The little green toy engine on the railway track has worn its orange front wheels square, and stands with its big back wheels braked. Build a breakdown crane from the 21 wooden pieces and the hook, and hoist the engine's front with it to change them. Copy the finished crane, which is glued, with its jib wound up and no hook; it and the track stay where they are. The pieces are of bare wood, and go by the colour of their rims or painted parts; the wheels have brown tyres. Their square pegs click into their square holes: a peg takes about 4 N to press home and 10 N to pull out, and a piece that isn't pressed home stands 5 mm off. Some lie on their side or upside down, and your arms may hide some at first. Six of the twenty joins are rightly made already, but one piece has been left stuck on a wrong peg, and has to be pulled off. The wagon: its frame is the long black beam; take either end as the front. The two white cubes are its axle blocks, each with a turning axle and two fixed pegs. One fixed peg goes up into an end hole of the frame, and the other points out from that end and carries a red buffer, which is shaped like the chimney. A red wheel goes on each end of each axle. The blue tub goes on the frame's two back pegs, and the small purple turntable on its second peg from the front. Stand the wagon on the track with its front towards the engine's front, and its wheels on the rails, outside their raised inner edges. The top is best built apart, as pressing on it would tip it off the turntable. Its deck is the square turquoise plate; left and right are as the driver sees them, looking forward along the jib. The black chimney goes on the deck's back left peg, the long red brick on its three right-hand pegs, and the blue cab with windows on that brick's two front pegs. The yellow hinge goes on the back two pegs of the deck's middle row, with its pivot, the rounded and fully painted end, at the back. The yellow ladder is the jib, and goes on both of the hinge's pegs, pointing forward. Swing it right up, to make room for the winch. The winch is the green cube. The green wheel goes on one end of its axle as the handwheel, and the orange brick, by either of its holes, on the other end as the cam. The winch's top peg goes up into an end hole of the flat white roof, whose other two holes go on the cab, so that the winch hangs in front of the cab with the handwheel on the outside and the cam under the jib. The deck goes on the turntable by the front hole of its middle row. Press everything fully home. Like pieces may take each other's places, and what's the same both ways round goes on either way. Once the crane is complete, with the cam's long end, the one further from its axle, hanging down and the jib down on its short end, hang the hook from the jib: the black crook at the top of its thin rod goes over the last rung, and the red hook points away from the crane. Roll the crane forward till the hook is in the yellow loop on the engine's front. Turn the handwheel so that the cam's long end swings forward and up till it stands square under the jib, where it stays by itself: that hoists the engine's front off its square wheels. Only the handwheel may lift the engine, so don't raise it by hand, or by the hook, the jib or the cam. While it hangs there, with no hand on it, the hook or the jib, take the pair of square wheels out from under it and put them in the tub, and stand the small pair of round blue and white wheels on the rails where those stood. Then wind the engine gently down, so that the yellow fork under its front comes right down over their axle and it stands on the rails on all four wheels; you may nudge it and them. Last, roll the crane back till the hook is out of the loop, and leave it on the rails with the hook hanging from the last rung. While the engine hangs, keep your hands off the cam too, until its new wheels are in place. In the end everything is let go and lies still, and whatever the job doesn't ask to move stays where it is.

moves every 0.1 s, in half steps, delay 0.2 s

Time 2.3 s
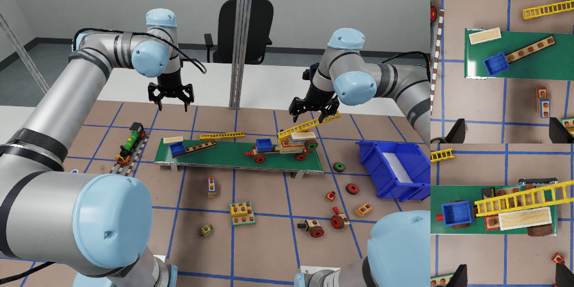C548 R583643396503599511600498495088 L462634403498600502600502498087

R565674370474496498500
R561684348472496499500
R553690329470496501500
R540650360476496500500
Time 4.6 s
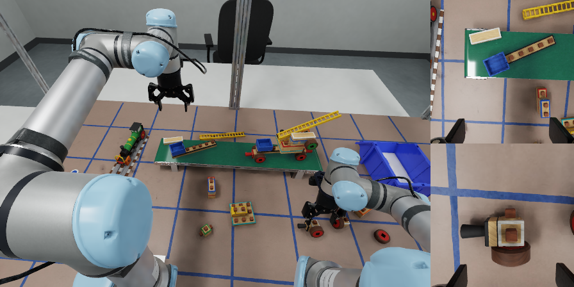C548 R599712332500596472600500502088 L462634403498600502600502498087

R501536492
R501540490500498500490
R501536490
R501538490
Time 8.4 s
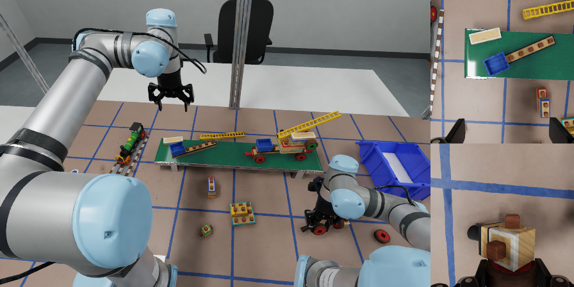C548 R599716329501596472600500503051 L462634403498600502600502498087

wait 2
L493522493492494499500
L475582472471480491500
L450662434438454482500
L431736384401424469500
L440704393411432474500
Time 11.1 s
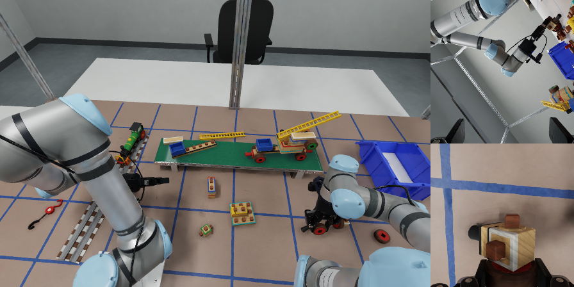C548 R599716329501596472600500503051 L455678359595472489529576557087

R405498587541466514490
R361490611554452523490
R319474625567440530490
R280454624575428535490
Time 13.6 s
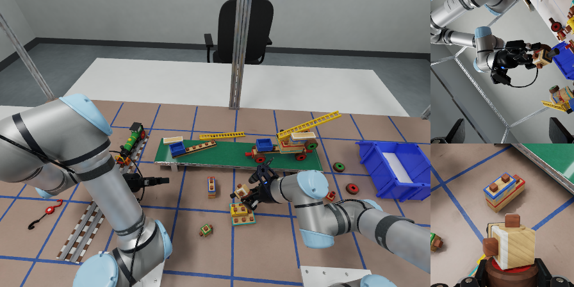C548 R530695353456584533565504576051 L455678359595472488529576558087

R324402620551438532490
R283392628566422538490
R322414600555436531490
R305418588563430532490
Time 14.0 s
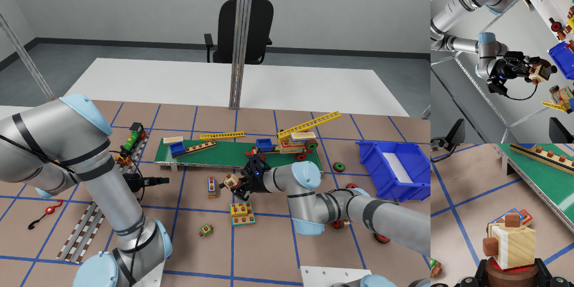C548 R516687363444575535551498586051 L455678359595472488529576558087

R297430569570426536490
R284440552578418539490
R284456528580416539490
R304476504578420537490
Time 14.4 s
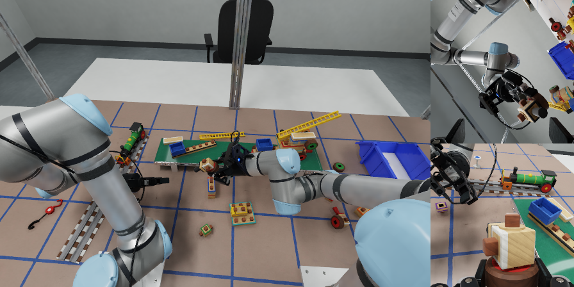C548 R492677374424557532525479595052 L455678359595472488529576558087

R338492485569432532490
R382502479553450525490
R424506481536466517490
R457506488521480510490
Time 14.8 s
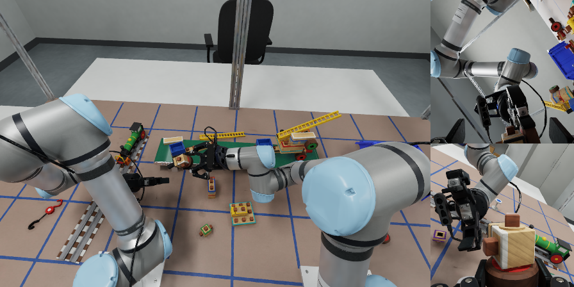C548 R468673376408535519500452588052 L455678359595472488529576558087

R479504494511490505490
R490500499504496504490
R496500500
hold
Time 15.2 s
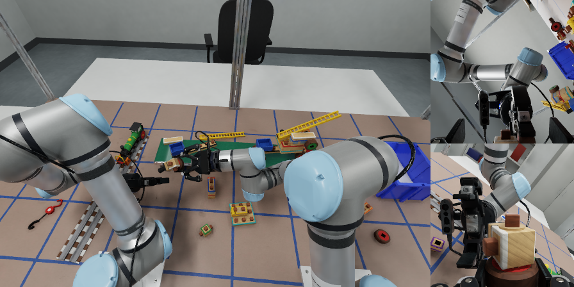C548 R461674374405528512494442581051 L455678359595472488529576558087

hold
hold
hold
hold
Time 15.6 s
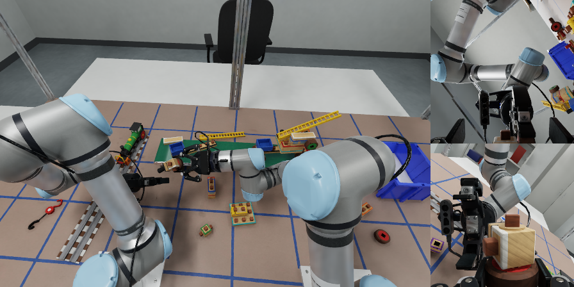C548 R461674374405527512494442581051 L455678359595472488529576558087

L500500500500500500460
L500500500500500500460
L500500500500500500460
hold
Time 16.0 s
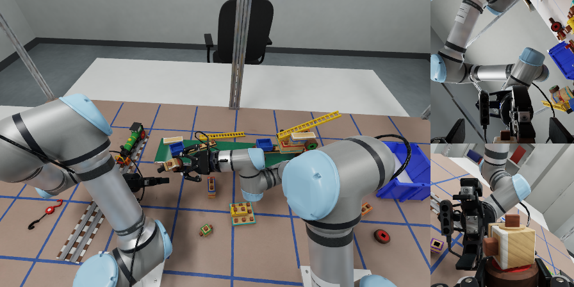C548 R461674374405527512494442581051 L455678359595472488529576558087

L500500500500500500460
L500500500500500500469
L500500500500500500483
L500500500500500500486
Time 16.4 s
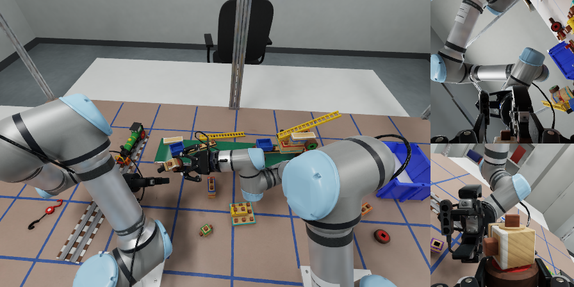C548 R461674374405527512494442581052 L455678359595472488529576558049

L500500500500500500492
hold
hold
hold
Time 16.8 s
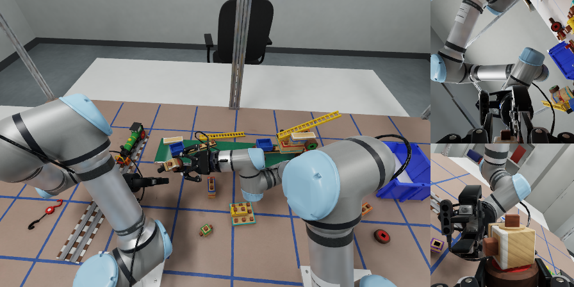C548 R461674374405527512494442581052 L455678359595472488529576558033

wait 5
L508498499
L514494497
L520492496
L520492496
L522492496
L520492496
L520494496
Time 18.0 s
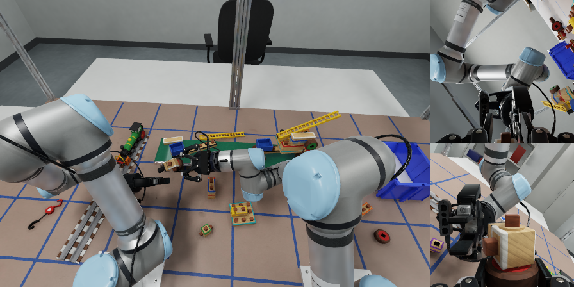C548 R461674374405527512494442581052 L457678358595472489529576558034

L520494496
L520494498
L518494498
L516494499
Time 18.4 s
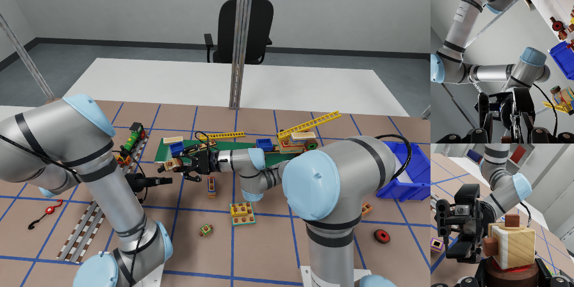C548 R461674374405527512494442581052 L459677358595472489529576558034

L514496497
L514496497
L512496497
L512496499
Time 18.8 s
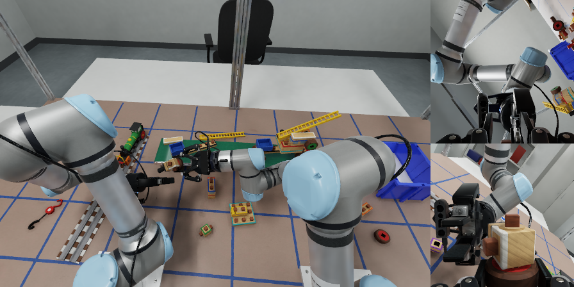C548 R461674374405527512494442581052 L461677358595472489529576558034

L510496499
L510496499
L508496499
L508496497
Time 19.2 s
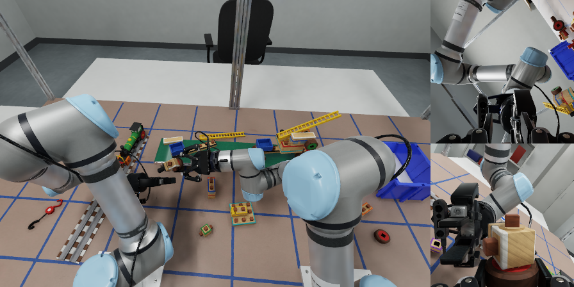C548 R461674374405527512494442581052 L462676358595472489529576558034

L510496497
L510498497
L510498497
L510498499
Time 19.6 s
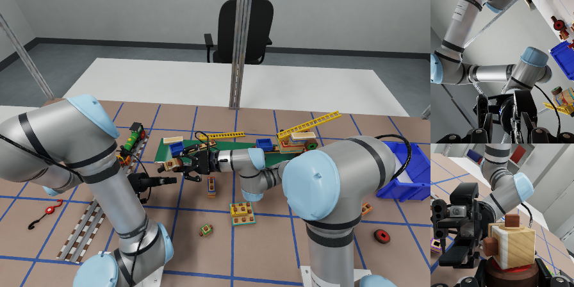C548 R461674374405527512494442581052 L463676358595472489529576558034

L510496499
L508496499500502502466
L506498499500502502466
L504498500500502502466
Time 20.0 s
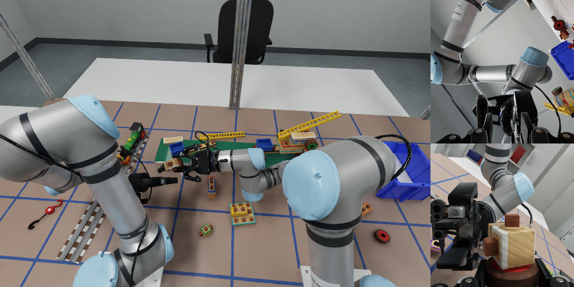C548 R461674374405527512494442581052 L464676357595472489529576558034

hold
L500500500500500500476
L500500500500500500490
hold
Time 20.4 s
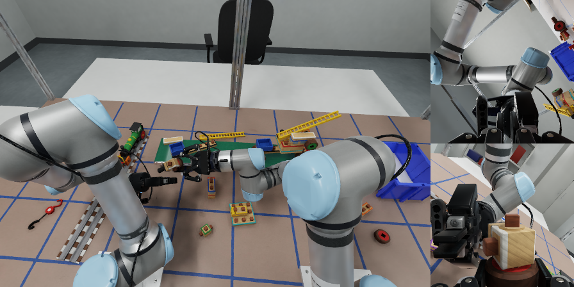C548 R461674374405527512494442581052 L465675357595472488529577557005

hold
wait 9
L500500500500500500534
L500500500500500500534
L500500500500500500534
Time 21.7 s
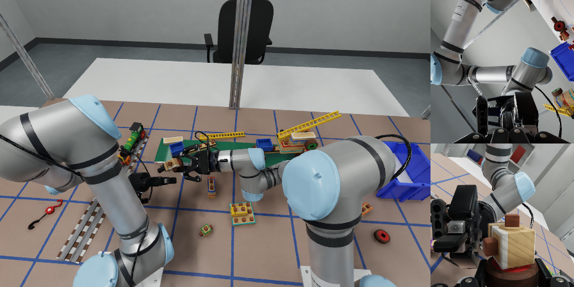C548 R461674374405527512494442581052 L465675357595472488529576557000

L500500500500500500534
L500500500500500500525
L500500500500500500511
hold
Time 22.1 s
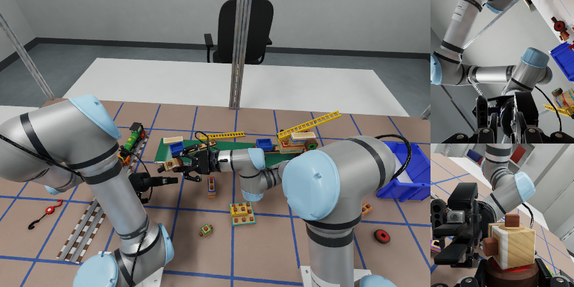C548 R461674374405527512494442581052 L465675357595472488529577557029

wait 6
L492502501
L486504501
L480506502
L476506502
L476506504
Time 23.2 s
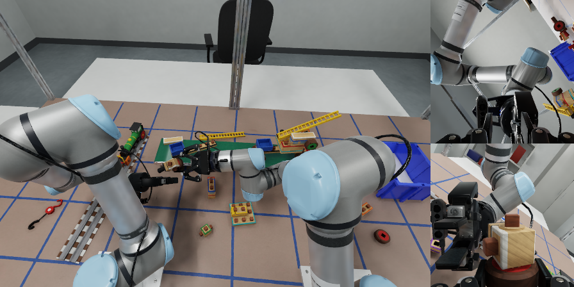C548 R461674374405527512494442581052 L464676357595472488529576557034

L476506504
L480506504
L482506504
L482504502
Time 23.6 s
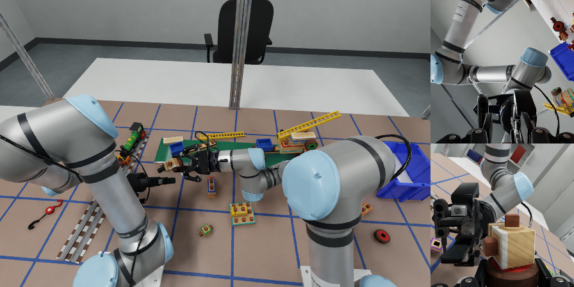C548 R461674374405527512494442581051 L461676358595472488529577557034

L484504501
L484504501
L486504501
L488504503
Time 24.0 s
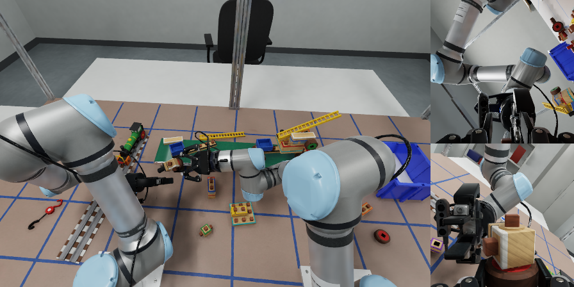C548 R461674374405527512494442581051 L459677358595472488529576557034

L488504503
L490502503
L490502503
L490502501
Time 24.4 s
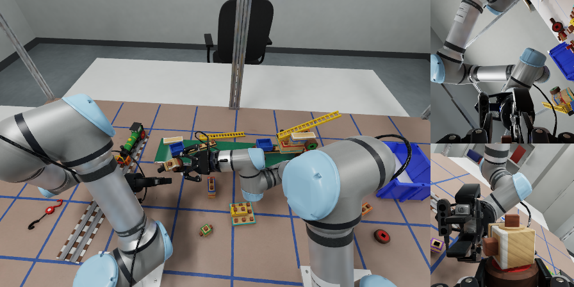C548 R461674374405527512494442581051 L458677358595472488529576557034

L490502501
L490502501
L490502501
L490502501
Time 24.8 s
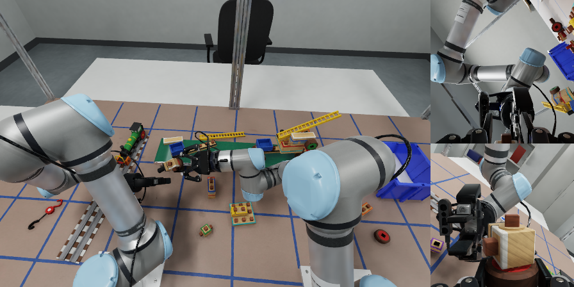C548 R461674374405527512494442581051 L457678358595472488529576557034

L490502503
L492502503
L492502503
L494502501
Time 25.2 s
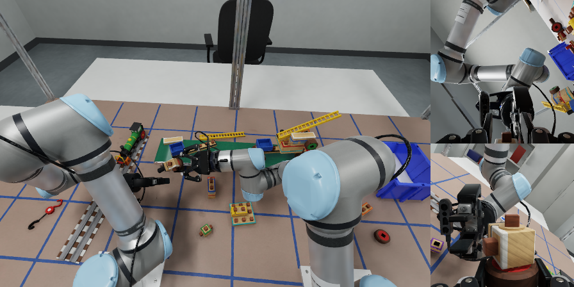C548 R461674374405527512494442581051 L456678358595472488529576557034

L496502500
hold
hold
hold
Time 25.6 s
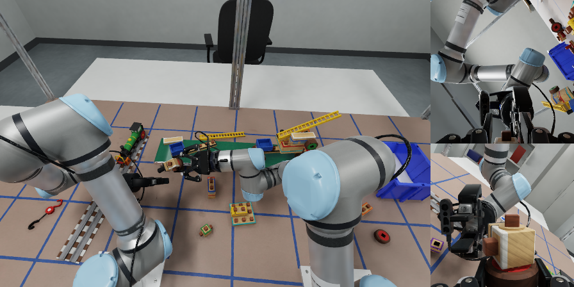C548 R461674374405527512494442581051 L455678358595472488529577557034

L500504502501498508500
L503512508504490524500
L504522520510480547500
L499530534514466567500
L491532551517454579500
L479526558517450577500
L477518554516454563500
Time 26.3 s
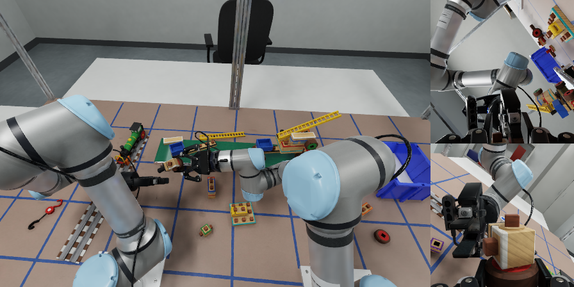C548 R461674374405527512494442581051 L455681360599489494513578561034

L480510540512468543500
L486504525508480525500
L493500513503488512500
L499500506503494506500
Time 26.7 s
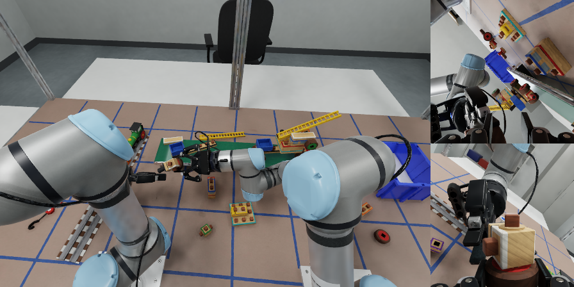C548 R461674374405527512494442581051 L453683367598516512480573566034

hold
hold
R502500500498504498490
R508498499487514491490
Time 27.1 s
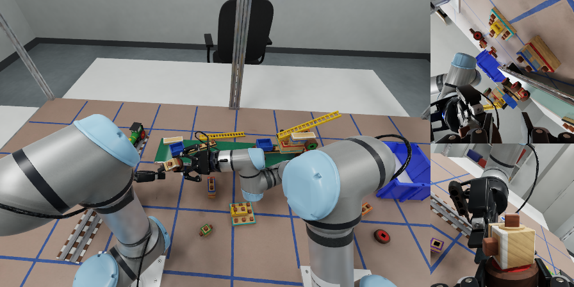C548 R461674374405527512494442581051 L452683368597520516475571566034

R520500498476530482490
R537500491463546473490
R558506481453560468490
R582512471449570464490
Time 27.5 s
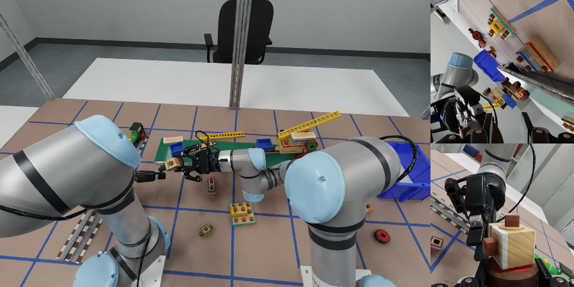C548 R462674375406531516497446584051 L452683368597520516474571566034

R599518461451574464490
R603522457457568468490
R589518460470554475490
R562514470480536482490
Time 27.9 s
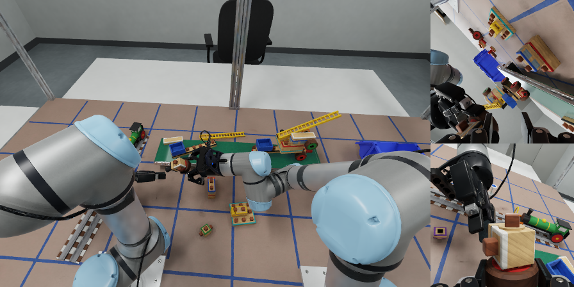C548 R471675373419549532514463592051 L452683368597520516474571566034

R538508480489522489490
R519504488493510495490
R507500491498504498490
R501500494
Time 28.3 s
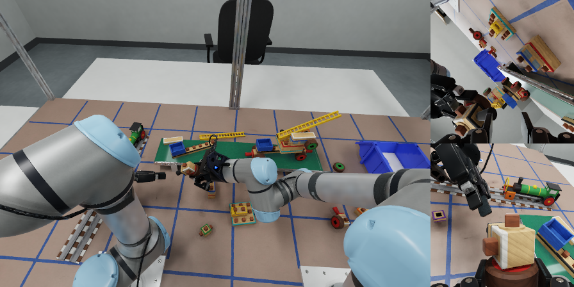C548 R479677369430559541528471591051 L452683368597520516475571566034

R499498494
R498498496
hold
hold
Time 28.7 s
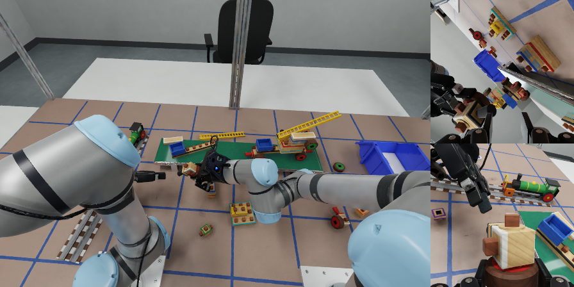C548 R480677369431560541529471591051 L452683368597520516475571566034

hold
R498502502498502498490
R493512509495510494490
R486526517491520491490
R478542524487534485490
R472556529486546481490
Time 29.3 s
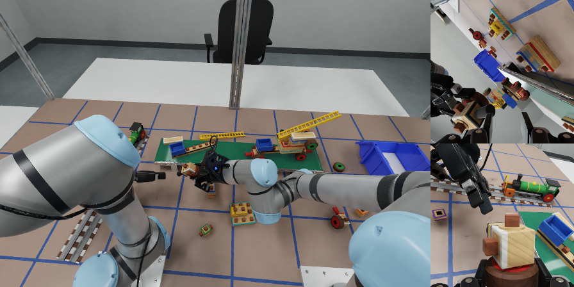C548 R480677369432560542530471591051 L452683368597520516475571566034

R468560529486554477490
R464558525490562477490
R464550519494564478490
R465540513500564480490
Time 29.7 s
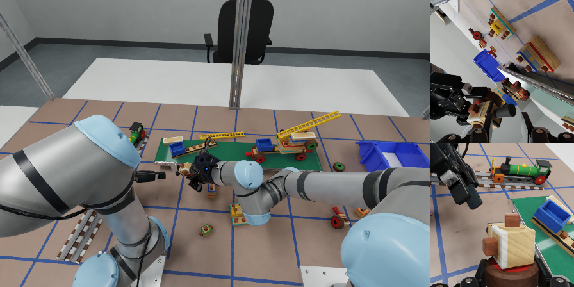C548 R476683372444567548543474586051 L452683368597520516475571566034

R468528505505558484490
R472518501507550487490
R480512498507538491490
R486508497505524493490
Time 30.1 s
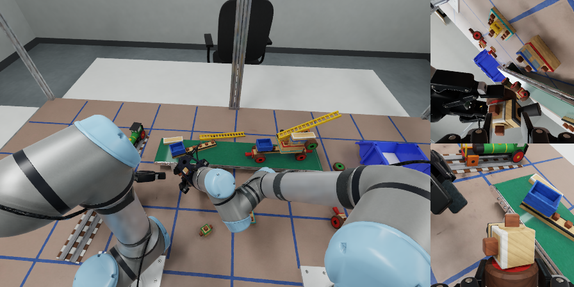C548 R472688373464572560562470573051 L452683368597520516475571566034

R492506499504514496490
R496504498502508498490
R498504500
hold
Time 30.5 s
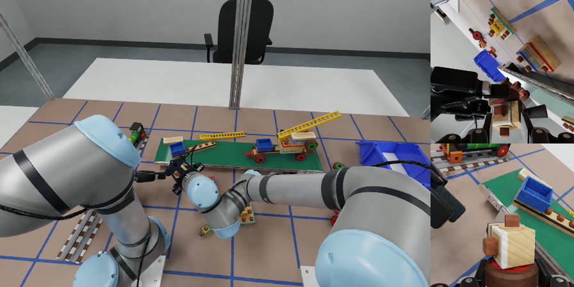C548 R470688373474571565569467564051 L452683368597520516475571566034

R500504502
hold
hold
hold
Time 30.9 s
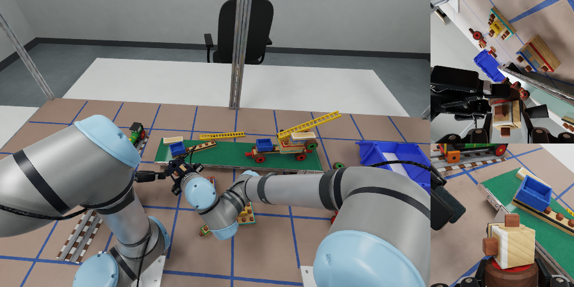C548 R470689373475571566570466563051 L452683368597520516475571566034

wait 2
L508500501500500500510
L514502503500500500510
L520504504500502500510
L521504506500502500510
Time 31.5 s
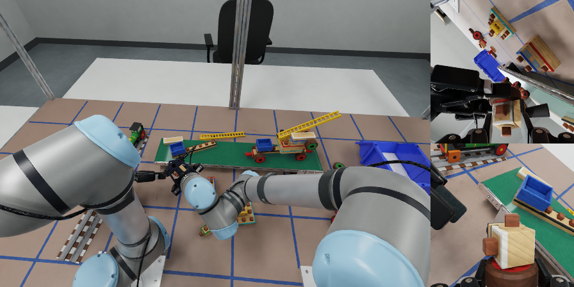C548 R470689373475571566570466563051 L453683368597520516475571566034

L520504504
L520504504
L520504504
L518504504
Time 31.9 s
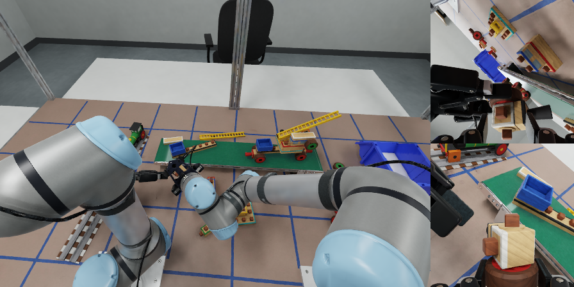C548 R470689373475571566570466563051 L455684368597520516475571566044

L518504502
L516504503
L514504503
L514504503
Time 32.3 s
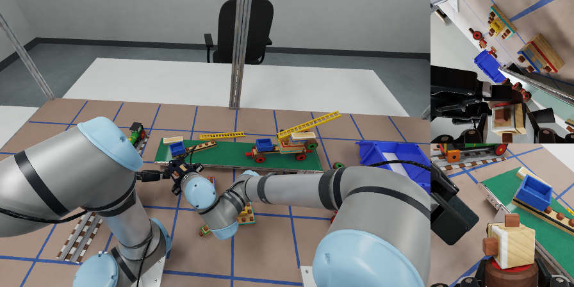C548 R470689373475571566570466563051 L457684369597520515475571566044

L512502501
L510502501
L510502501
L510502501
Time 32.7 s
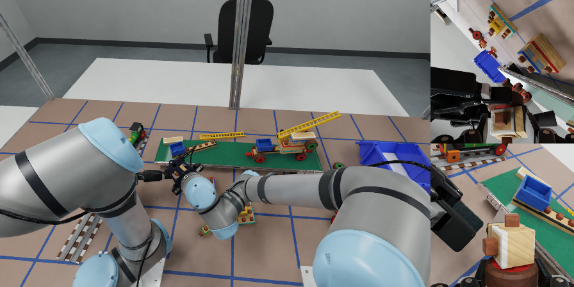C548 R470689373475571566570466563051 L459685369597520515475571566044

L508502501
L508502501
L508502501
L508502501
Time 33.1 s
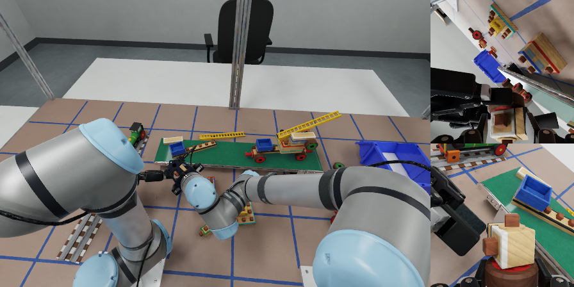C548 R470689373475571566570466563051 L460685369597520515475571566044

L508502501
L508502501
L508502501
L508502501
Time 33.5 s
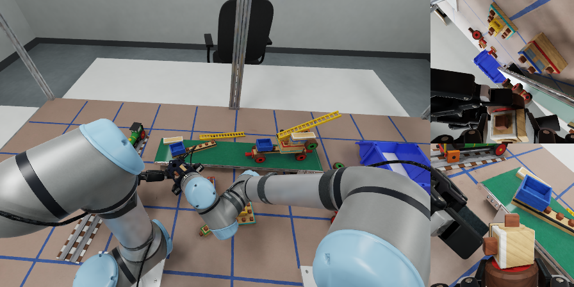C548 R470689373475571566570466563051 L461685369597520515475571566044

L506502501500500500460
L504500500500500500460
L504500500500500500460
hold
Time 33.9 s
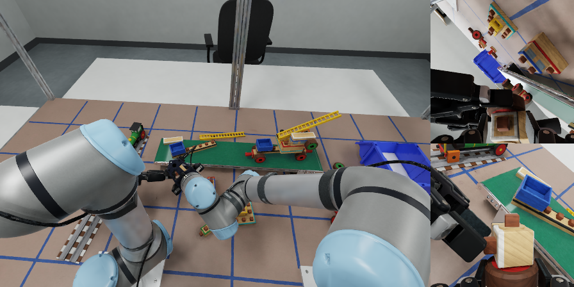C548 R470689373475571566570466563051 L462685370597520515475571566044

L502500500500500500466
L500500500500500500479
L500500500500500500487
L500500500500500500487
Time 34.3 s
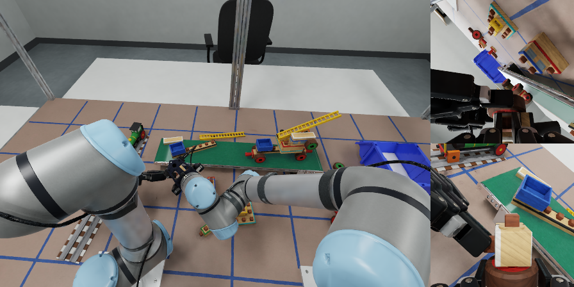C548 R470689373475571566570466563051 L462685370597520516475571566013

L500500500500500500487
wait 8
L500500500500500500535
L500500500500500500535
L500500500500500500535
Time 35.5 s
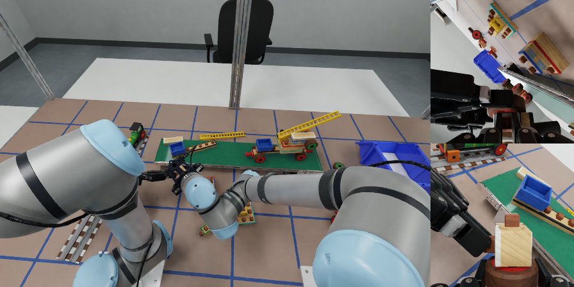C548 R470689373475571566570466563051 L462685370597520516475571566013

L500500500500500500535
L500500500500500500529
L500500500500500500515
hold
